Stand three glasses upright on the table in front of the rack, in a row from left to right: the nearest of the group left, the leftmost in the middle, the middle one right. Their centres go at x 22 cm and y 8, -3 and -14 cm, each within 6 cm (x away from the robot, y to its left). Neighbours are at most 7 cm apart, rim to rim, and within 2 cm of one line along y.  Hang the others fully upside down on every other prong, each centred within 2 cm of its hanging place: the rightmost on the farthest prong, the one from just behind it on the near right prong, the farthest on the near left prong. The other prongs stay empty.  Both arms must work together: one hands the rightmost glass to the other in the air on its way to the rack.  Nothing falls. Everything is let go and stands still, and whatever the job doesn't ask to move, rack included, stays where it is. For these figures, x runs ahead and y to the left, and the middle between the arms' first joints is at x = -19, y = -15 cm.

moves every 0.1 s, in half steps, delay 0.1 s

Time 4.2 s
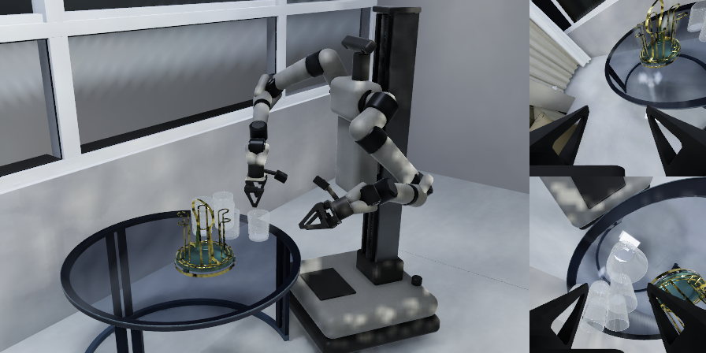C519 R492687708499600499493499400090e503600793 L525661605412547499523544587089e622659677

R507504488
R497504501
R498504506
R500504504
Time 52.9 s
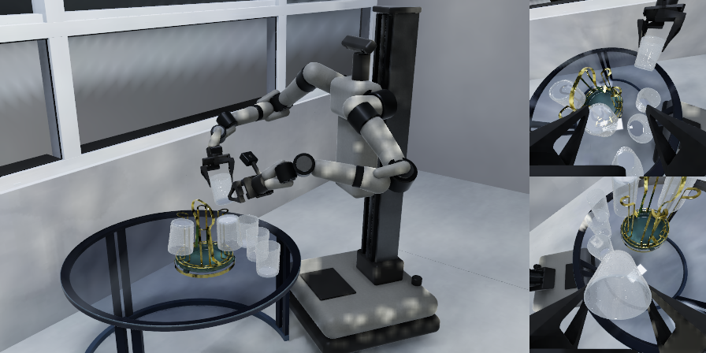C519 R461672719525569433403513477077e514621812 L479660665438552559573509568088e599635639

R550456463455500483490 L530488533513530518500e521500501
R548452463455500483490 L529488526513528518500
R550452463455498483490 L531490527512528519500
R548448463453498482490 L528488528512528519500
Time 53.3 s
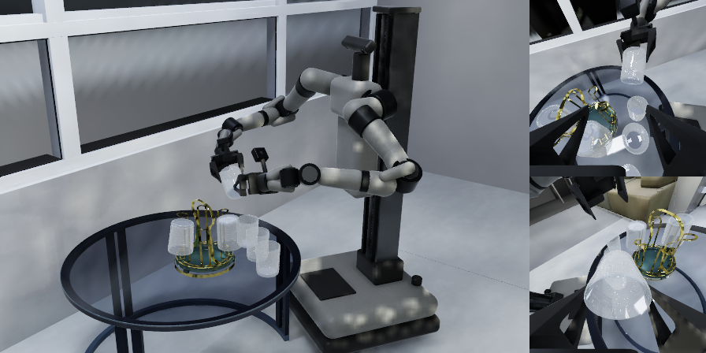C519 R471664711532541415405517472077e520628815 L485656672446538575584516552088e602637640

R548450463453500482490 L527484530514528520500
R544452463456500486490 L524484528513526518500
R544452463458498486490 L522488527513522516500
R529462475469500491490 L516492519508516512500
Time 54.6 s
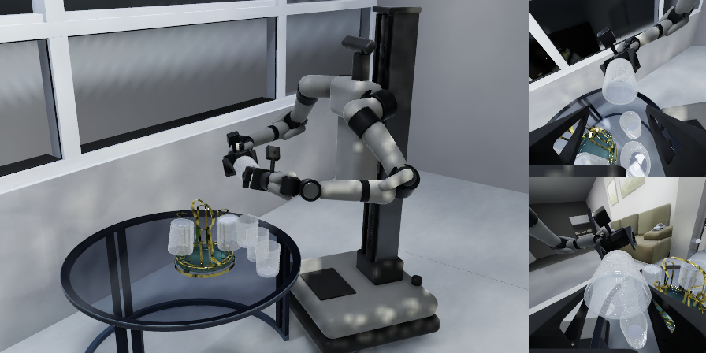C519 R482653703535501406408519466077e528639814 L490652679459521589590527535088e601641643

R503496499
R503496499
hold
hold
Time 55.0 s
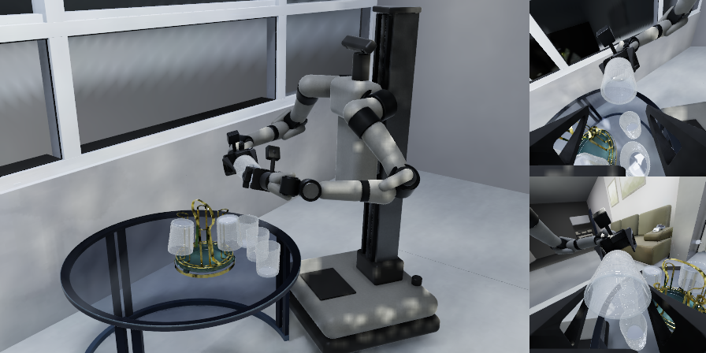C519 R482653703535501406408519466077e528639814 L491652679460521589590527534088e601642644

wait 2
L496504518
L491508535
L486508544
L482500536
L483496528
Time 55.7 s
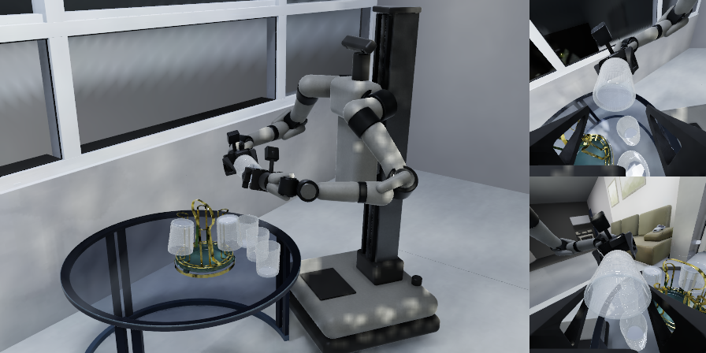C519 R482653703535501406408519466077e528639814 L489654686461520590590526534088e600643645

L490496515
L491498514
L489502513
L489500517
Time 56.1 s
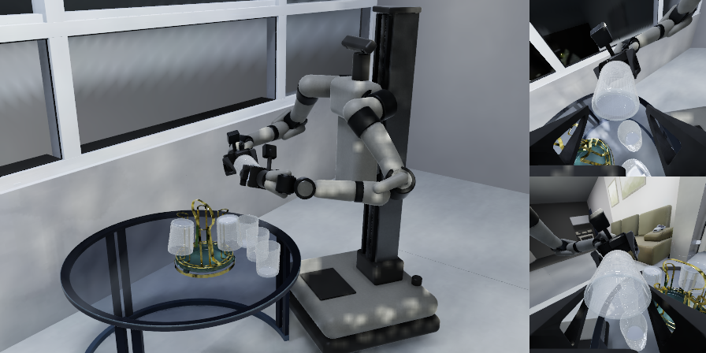C519 R482652703535501406408519466077e528639814 L488653689460520590590527534088e599644646

L491498512
L491498512
L492500510
L494500511
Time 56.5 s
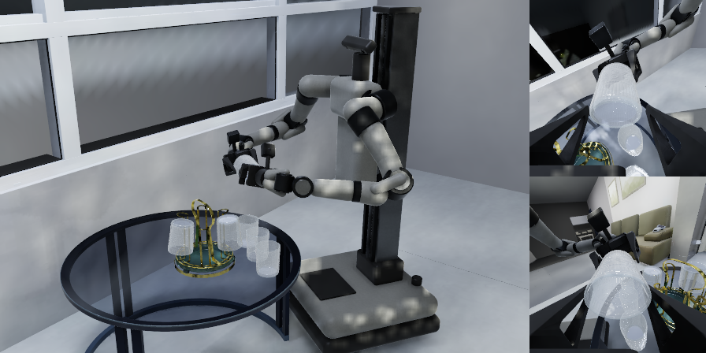C519 R482652703535501406408519466077e528639814 L487653692460520590590527534088e598645646

L492500510
L493500508
L495500502500500500460
L496500500500498500460
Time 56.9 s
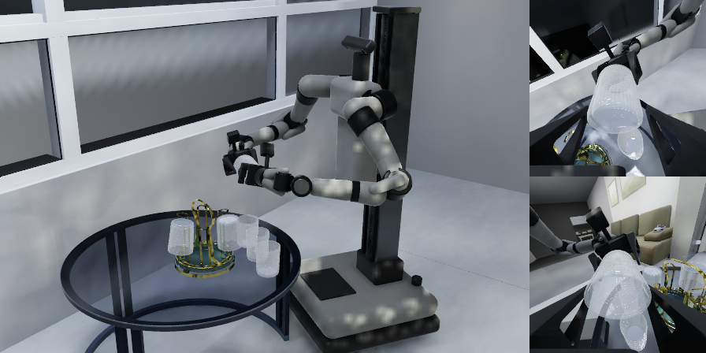C519 R482652703535501406408519466077e528639814 L486653693460520590590527534073e597645647

L497500501498498499460
L499502502498500499460
L498502499498500499460
L500504500498500499460
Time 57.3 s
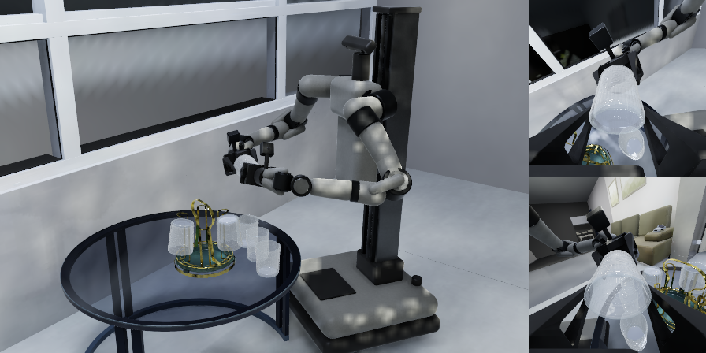C519 R483652703535501406408519465077e528639814 L486653693460520590590527534071e597645647

hold
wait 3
R500500500500500500515
R500500500500500500515
R500500500500500500513
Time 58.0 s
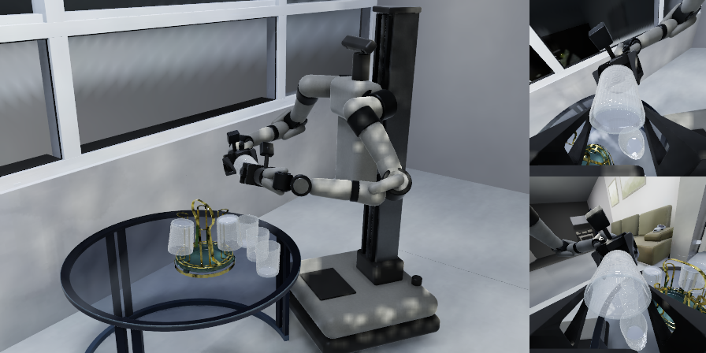C519 R483652702535500406408518465088e528639814 L486654693460522589590527533071e597645646

R499504502 L500492500
R499506502 L498490499
R499506502 L500492500
R499504502 L500494500
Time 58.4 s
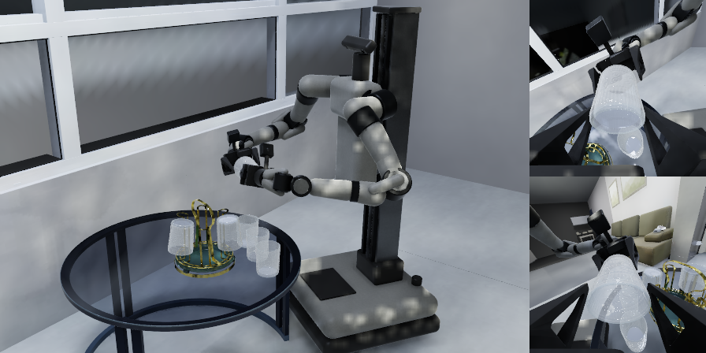C519 R483652702535500406408518465090e528638814 L486654693461521589590526534071e597645647

R489504530 L499496502
R478502558
R466512584509506505500 L488498498489500496490
R464526591516512508500 L479500494478500492490
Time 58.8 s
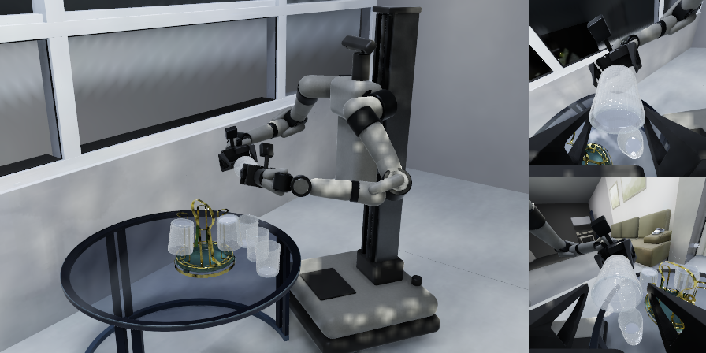C519 R476651714532503405406515469090e529633820 L485654693461525589591525533071e594643645

R466532584522520515500 L465498491461500490490
R469536572526526521500 L459500489454500487490
R475538561529528519500 L456498488452500486490
R476538557528526517500 L456494486452500486490
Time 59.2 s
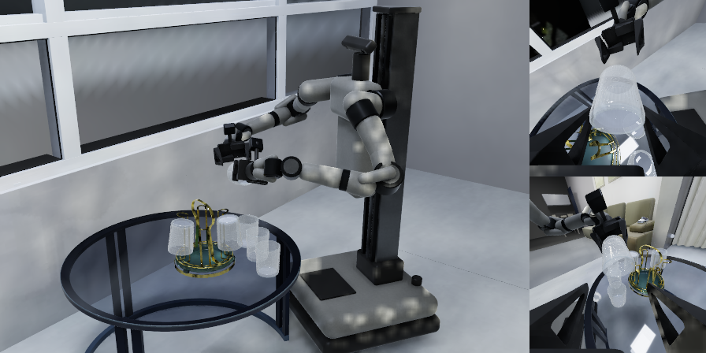C519 R469656727515521403401506486090e532625827 L478655691464551578593525526071e586636641

R487530540519516512500 L456496486453502484490
R494524528514510508500 L453494484452502486490
R500514511507506503500 L450492485452500486490
R501506503 L452488486452500486490
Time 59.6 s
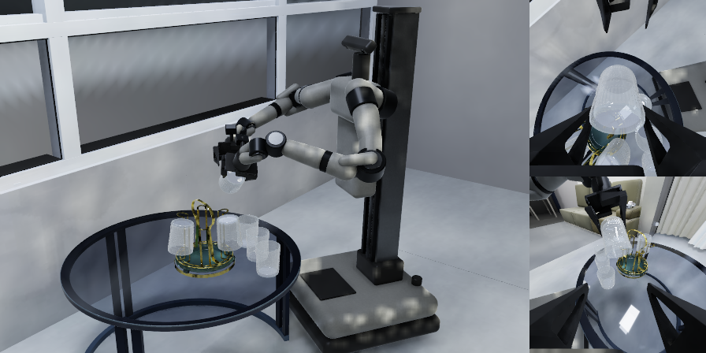C519 R467659733504531405400500496090e533617832 L469657688475581552597519517071e569622640

L451486488452500486490
R501504503 L449486487452500486490
L449488489453500484490
L450488490454502485490
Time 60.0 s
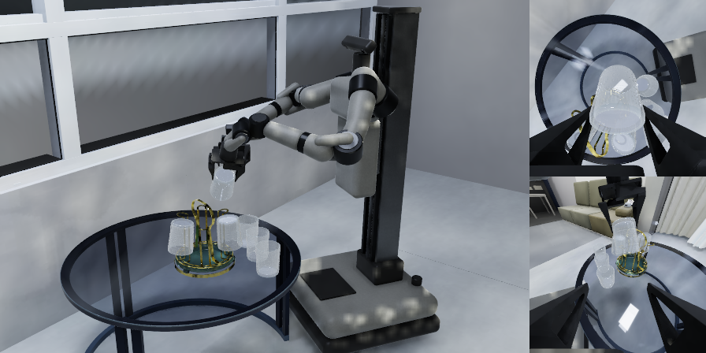C519 R467660733504532405400500496090e533616832 L461657685487597522599511512071e553610646

L450486492454502487490
L452486492452500486490e422418571
L455486496456500488490e430422578
L456482496459502489490
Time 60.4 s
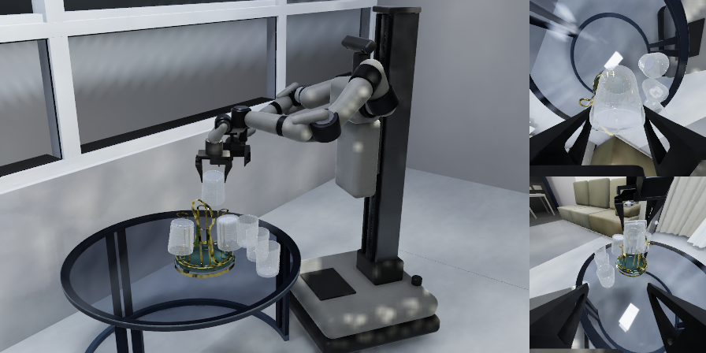C519 R467660733504532405400500496090e533616832 L454658682498600494599503510071e541599656

L465482497471502493490
L478490502481502495490
L492498503491502496490e487476529
Le494478515
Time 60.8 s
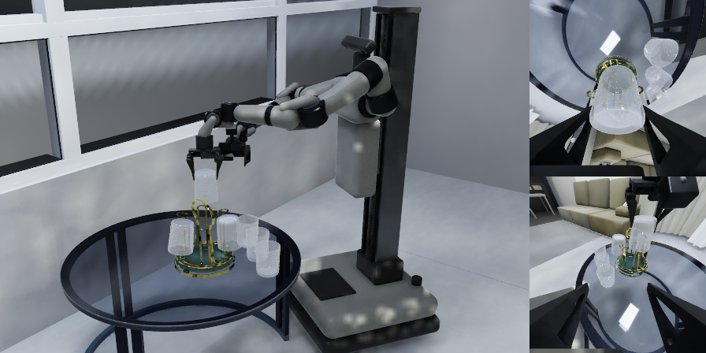C519 R467660733504532405400500496090e533616832 L450656682503598480600499510071e534593666

L495494496
L493492497
L494496498
L495498496
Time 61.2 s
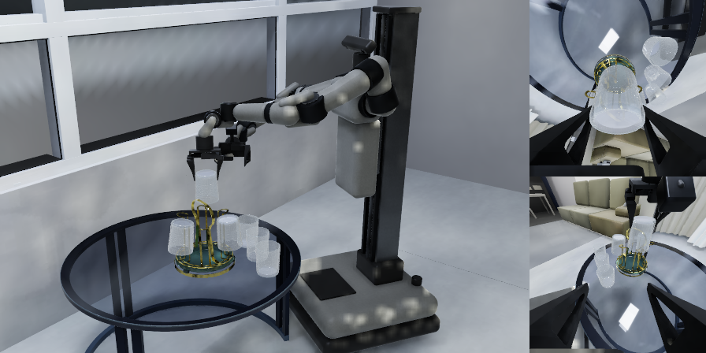C519 R467660733504532405400500496090e533616832 L450656682503598479600499509071e534591667

L496498499
L496498499
L496498499
hold
hold
